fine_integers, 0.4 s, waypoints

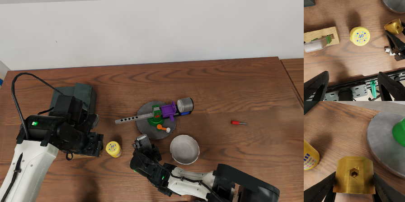R 250 34 61, 72 30 -63, 39 -92 -1, 44. L 223 193 215, 8 -14 -99, -19 -97 13, 68. Camera 55 -3 819, 48 -3 -88, -6 -100 -1
25012,3355,6066,-26352,-5247,-12552,4408,22344,19295,21511,29880,-2793,1475,6838

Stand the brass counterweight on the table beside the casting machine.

25521,4404,4611,-25977,-4537,-13680,3206,21301,16820,18046,30224,-1261,-894,6802
